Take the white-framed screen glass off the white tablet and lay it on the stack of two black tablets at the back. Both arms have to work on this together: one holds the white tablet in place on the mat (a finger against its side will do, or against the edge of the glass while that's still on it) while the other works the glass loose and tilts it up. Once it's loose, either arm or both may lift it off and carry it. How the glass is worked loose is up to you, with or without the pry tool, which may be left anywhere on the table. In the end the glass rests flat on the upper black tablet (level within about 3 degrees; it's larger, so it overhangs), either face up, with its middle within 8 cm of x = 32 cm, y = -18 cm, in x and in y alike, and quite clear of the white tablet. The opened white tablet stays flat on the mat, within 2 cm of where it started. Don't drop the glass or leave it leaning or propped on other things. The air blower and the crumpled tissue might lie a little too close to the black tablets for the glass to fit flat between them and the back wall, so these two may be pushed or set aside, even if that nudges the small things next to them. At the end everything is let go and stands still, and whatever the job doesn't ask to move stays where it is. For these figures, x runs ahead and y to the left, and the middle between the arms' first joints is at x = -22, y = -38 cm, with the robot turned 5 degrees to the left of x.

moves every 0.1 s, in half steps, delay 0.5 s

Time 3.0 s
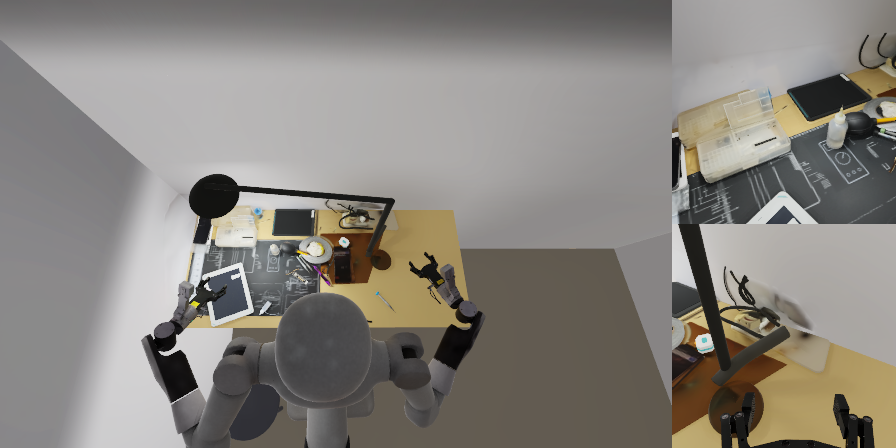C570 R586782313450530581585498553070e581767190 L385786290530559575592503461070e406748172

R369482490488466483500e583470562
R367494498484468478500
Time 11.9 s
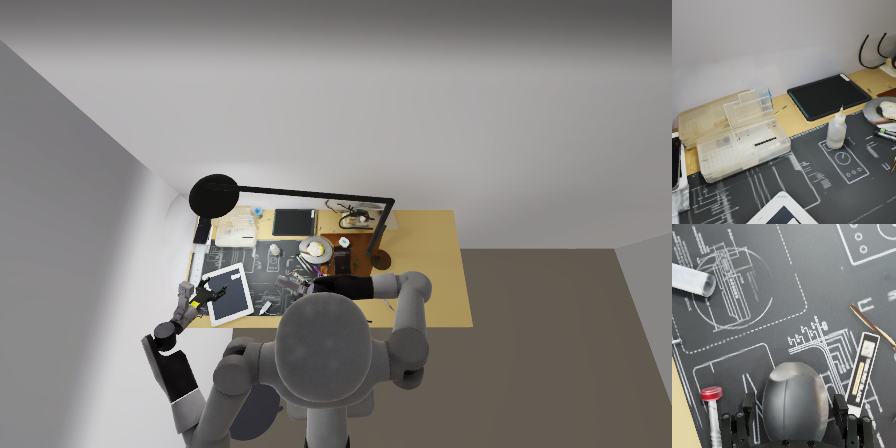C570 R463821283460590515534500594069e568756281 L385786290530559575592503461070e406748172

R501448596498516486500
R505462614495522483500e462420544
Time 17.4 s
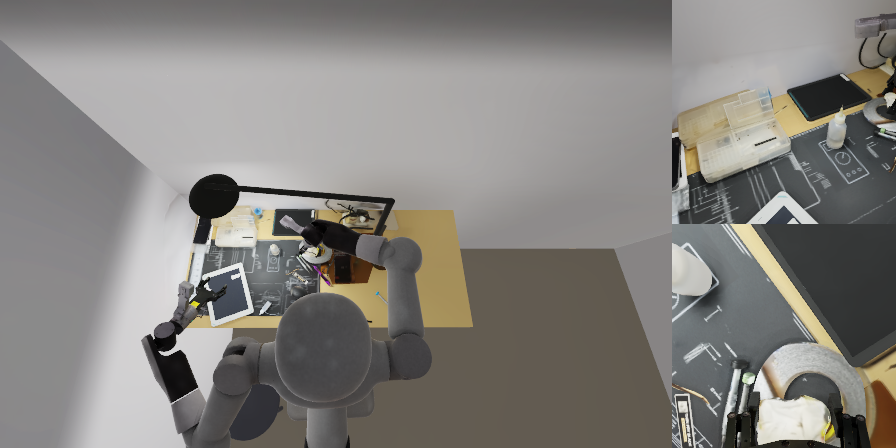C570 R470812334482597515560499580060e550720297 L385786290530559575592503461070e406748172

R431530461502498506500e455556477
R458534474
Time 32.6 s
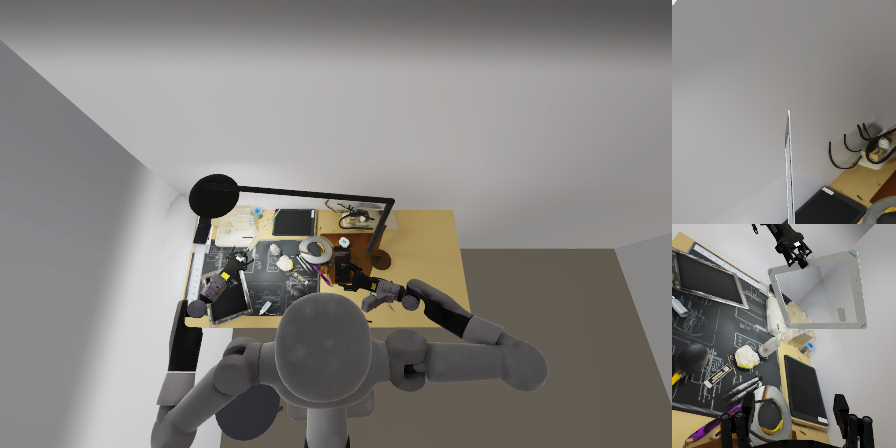C570 R511763293409523534514439578070e624708227 L421763319551517584576536446002e385740185

R515504501494504500500 L584562545515514554499
R507504502 L584566547515512548499
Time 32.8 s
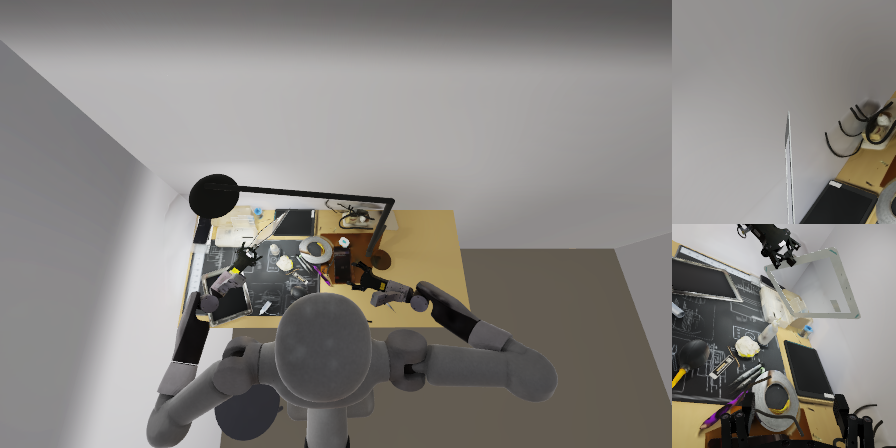C570 R519764295411524539523449583070e624702224 L429766324552519583564557448002e382741192

R503502503 L580570540513506536499
L574570535513502527499
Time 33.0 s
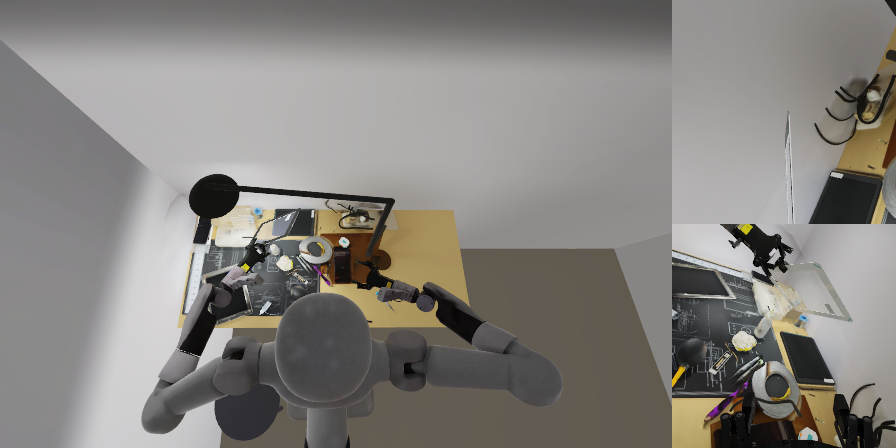C570 R524764296413525542528455585070e623697223 L436772329552523582547573450002e378741201

L560568525509500516499
L546560519507498508499
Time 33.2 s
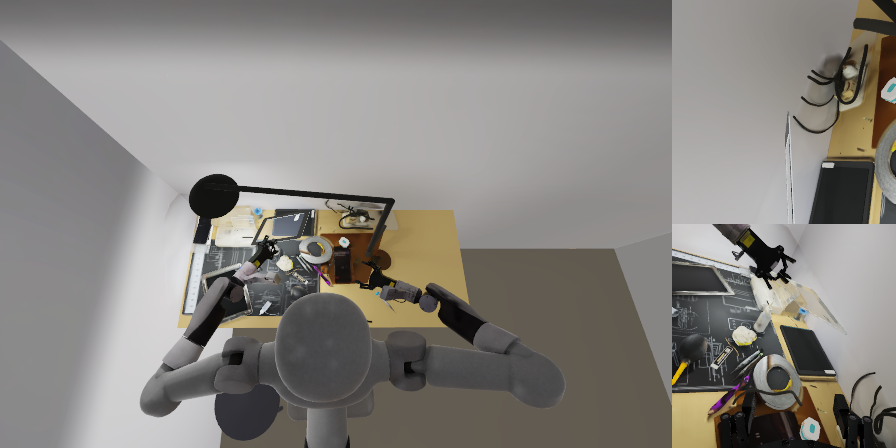C570 R526765296414526543530458586070e622695222 L444779333550531581526584452002e376744210

L525546513506498504499
L515534508
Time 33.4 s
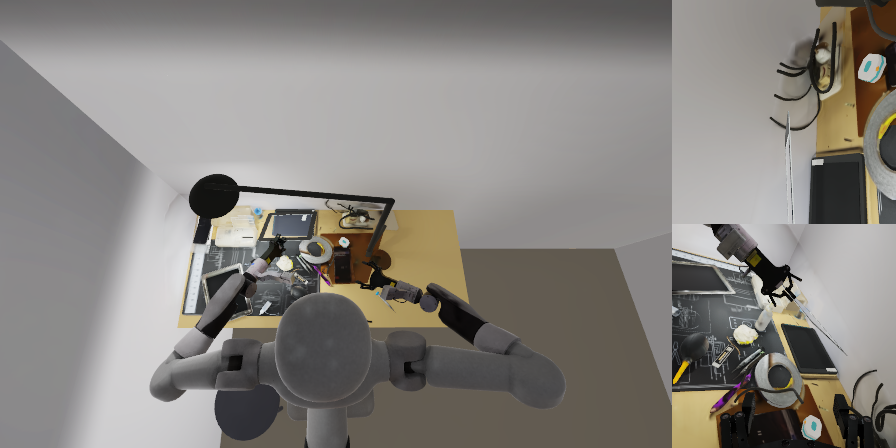C570 R527765296414527543530459586070e622695222 L452787338547535581509589456002e379751218

L506520506
L506512504
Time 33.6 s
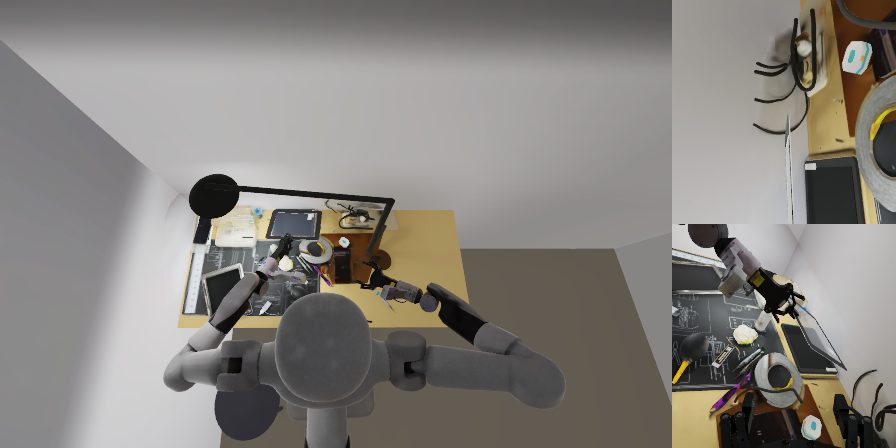C570 R527765296414527543530459586070e622695222 L458795341544536582501592460002e384758222

L505504503
L504500501
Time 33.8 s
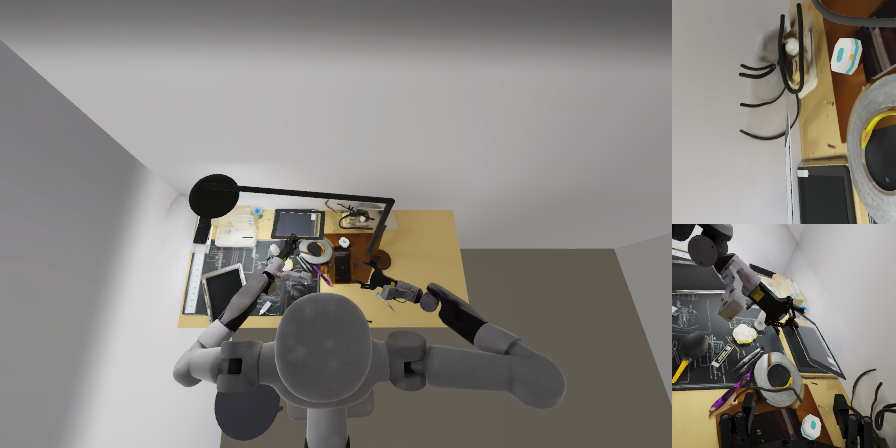C570 R527765296414527543530459586070e622695222 L462800342542535584498593462002e388762224

L504498501
hold
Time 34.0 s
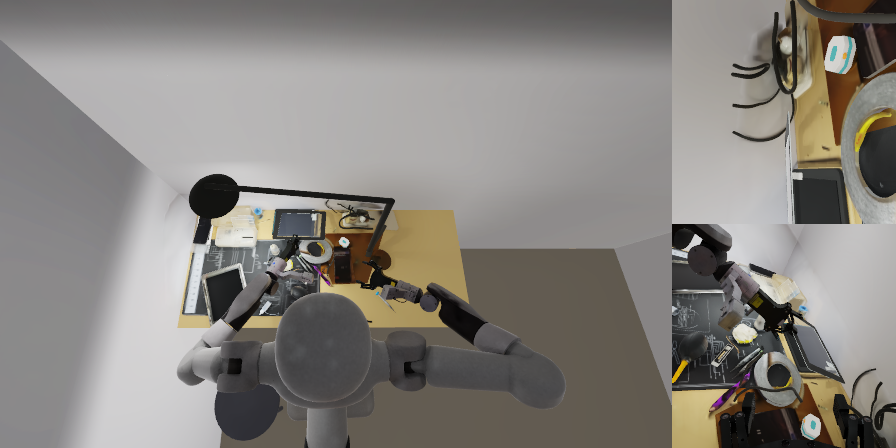C570 R527765296414527543530459586070e622695222 L462804343542535584498593463002e390764224

hold
hold
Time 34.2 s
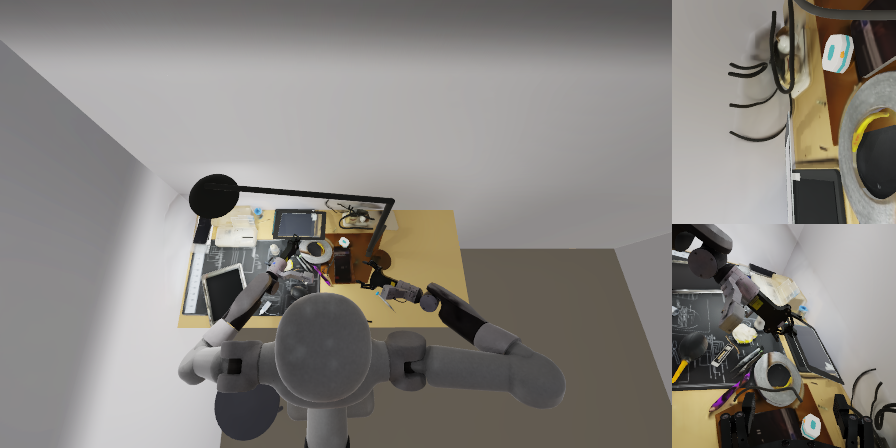C570 R527765296414527543531459586070e622695222 L462805343542535584498593463002e391764224

hold
hold
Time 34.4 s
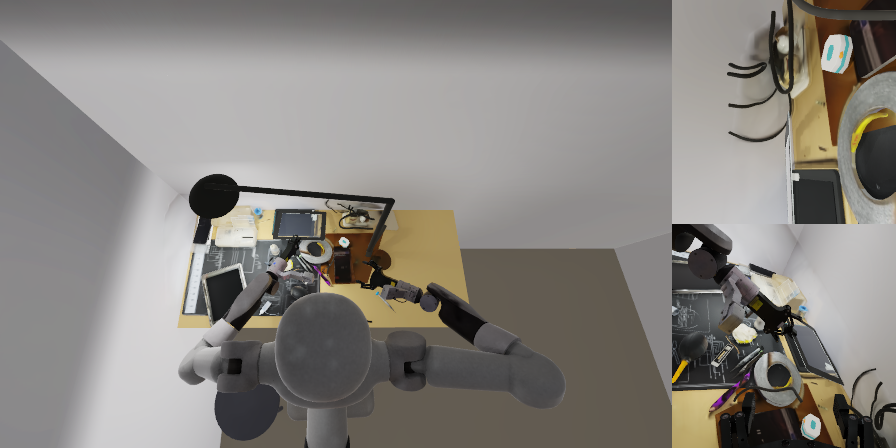C570 R527765296414527543531459586070e622695222 L463805343542535584498593463002e391764224

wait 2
L492500501
L484502501
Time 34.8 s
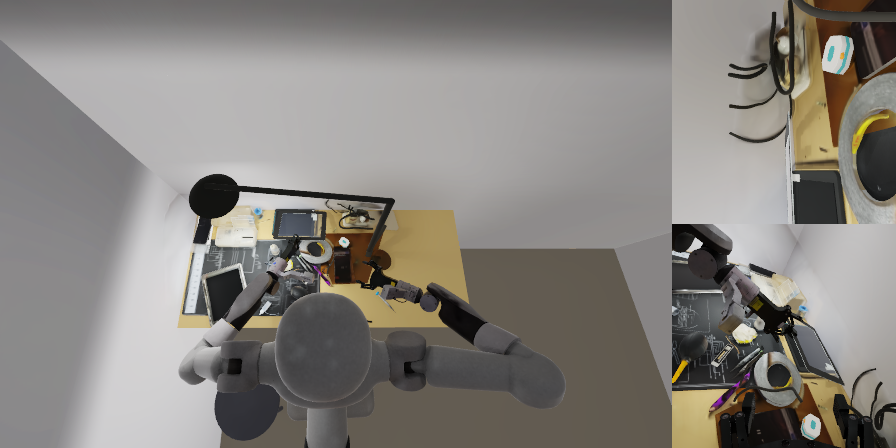C570 R527765296414527543531459586070e622695222 L463804344542534584498593463002e391764224

L467504502501498502499
L456506501
L456508501501496502499
L461510502
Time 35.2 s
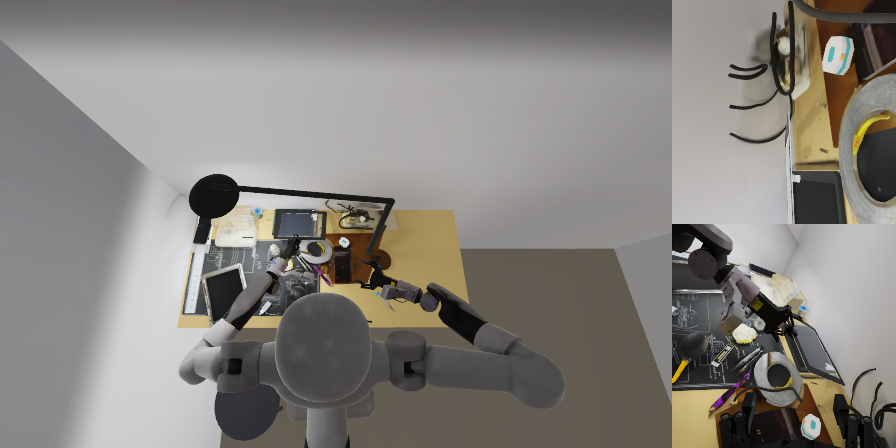C570 R527765296414527543531459586070e622695222 L463804344542534584498593463002e391764224

L475514502
L485514505
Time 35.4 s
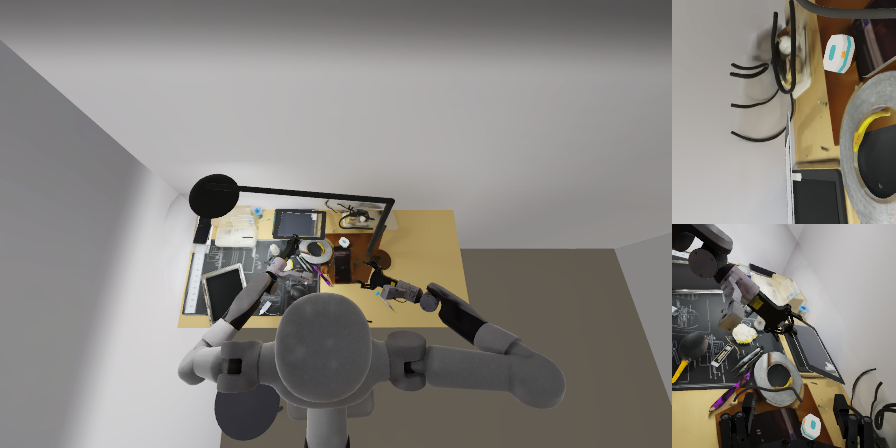C570 R527765296414527543531459586070e622695222 L461804344542534584498593463002e390764224

L495512504
L499508503
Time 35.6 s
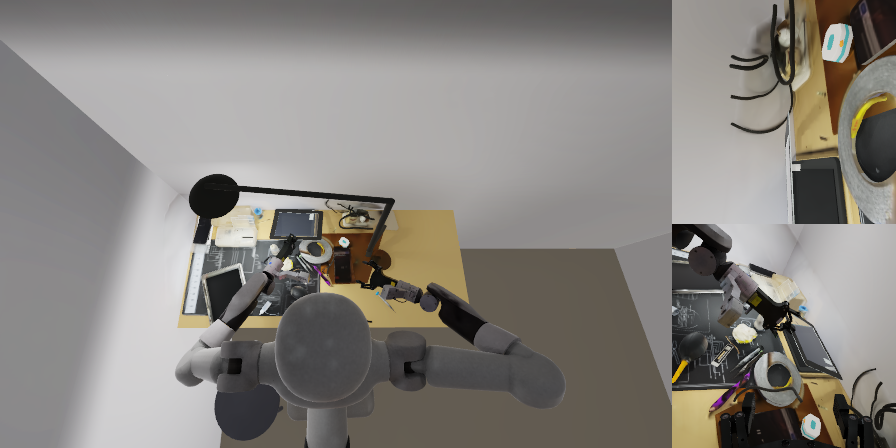C570 R527765296414527543531459586070e622695222 L457805344542534584498593464002e389762223

L500502500502500499514
L498498501502500499513
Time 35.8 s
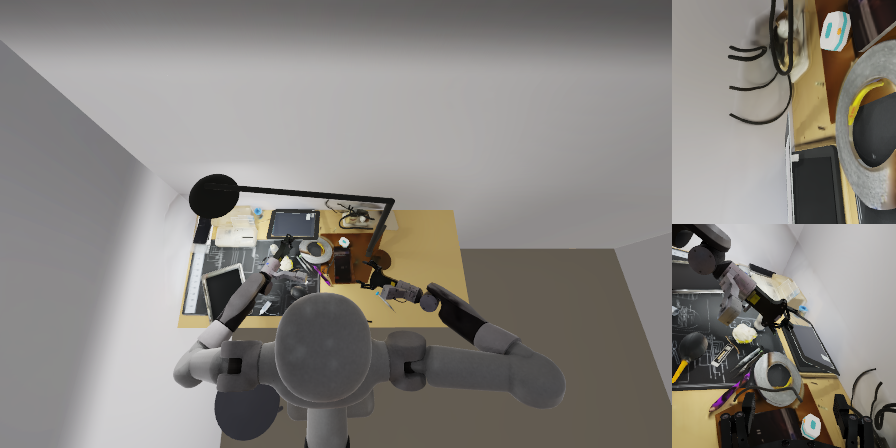C570 R527765296414527543531459586070e622695222 L454806344541533585499593464002e388762223

L498500501496500499524
L497502499489500499516
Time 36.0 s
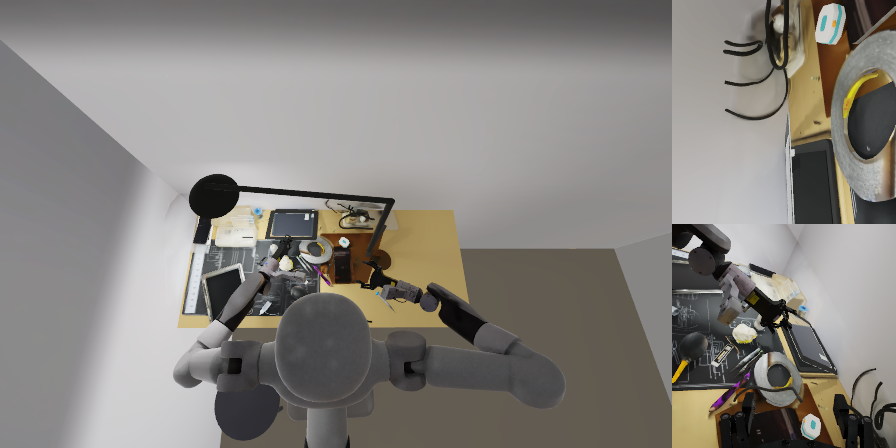C570 R527765296414527543531459586070e622695222 L453807345540534585498593464002e388762223

L496500501487500500524
L494504502486500502517
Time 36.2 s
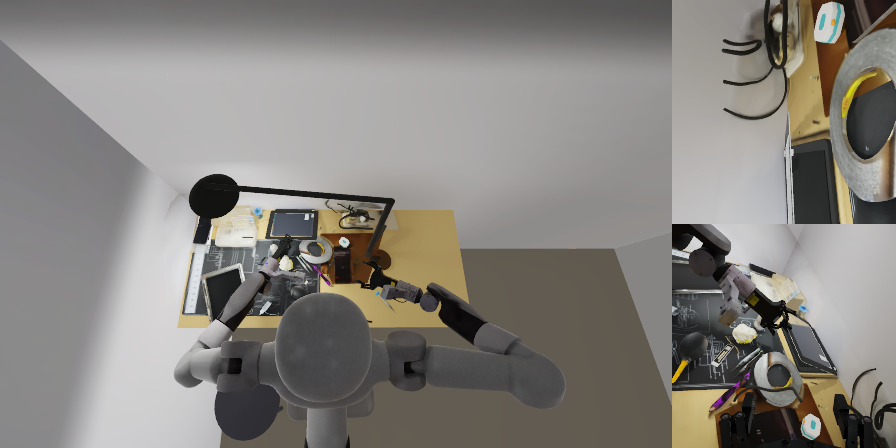C570 R527765296414527543531459586070e622695222 L453808345540533585498593464003e388762223

L495508504486500502524
L495510504485498500516
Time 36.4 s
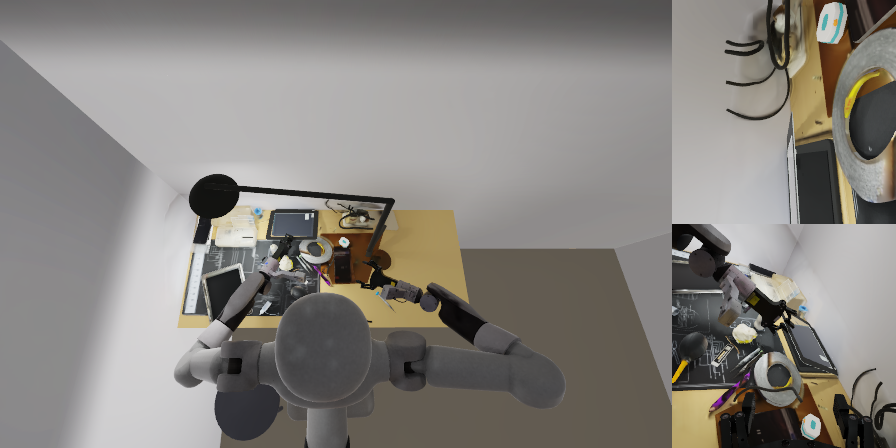C570 R527765296414527543531459586070e622695222 L453807345541533585499593464015e388762223

L494512506483498499523
L496512508481500500516
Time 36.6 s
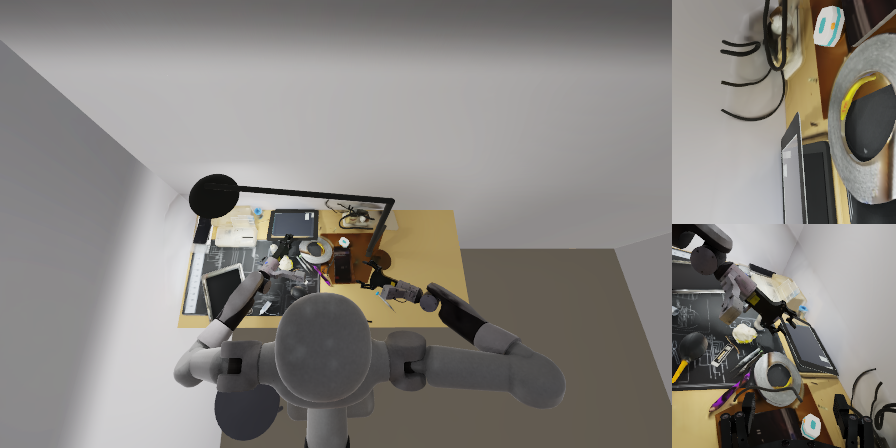C570 R527765296414527543531459586070e622695222 L453808345541537583499592460029e388762223

L496514508484500501509
L497518505485498500500
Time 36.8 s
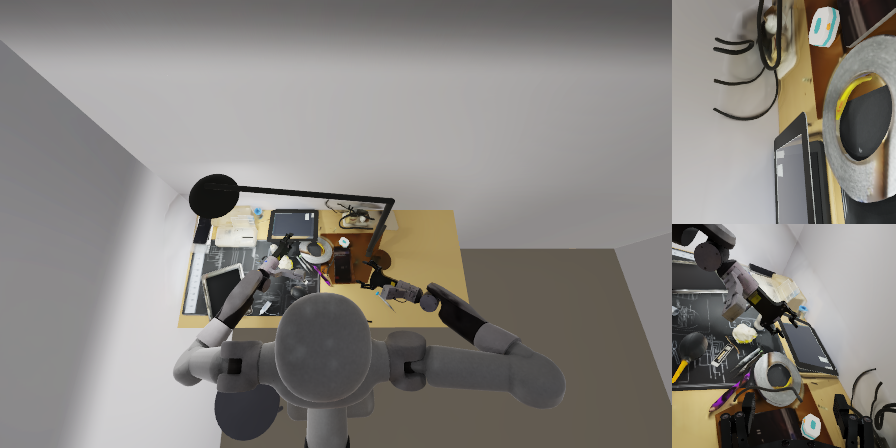C570 R527765296414527543531459586070e622695222 L453809344541542581498589455043e388761224

L498518501490498501500
L500512500492500501500
